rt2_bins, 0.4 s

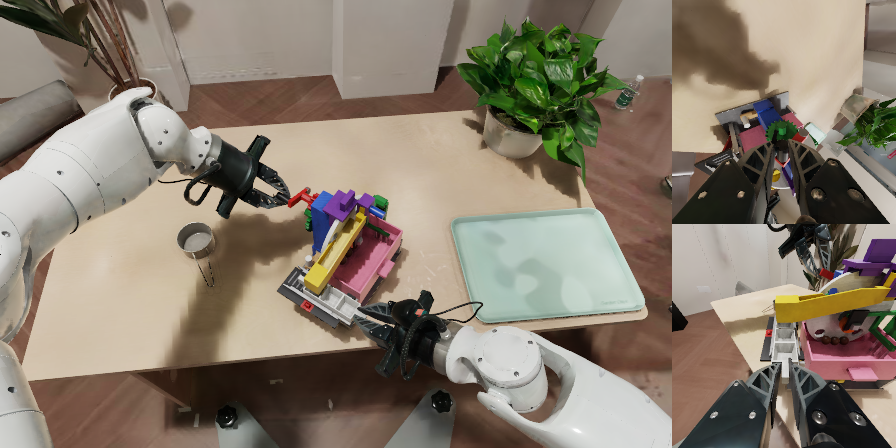R 337 -43 120, 50 70 -50, 81 -59 -1, 8. L 543 90 182, 5 -66 -75, 70 -51 50, 13. Camera 83 16 816, 53 -2 -85, -5 -100 0

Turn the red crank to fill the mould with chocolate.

0 128 128 128 128 128 128 255 131 125 135 128 128 128 255
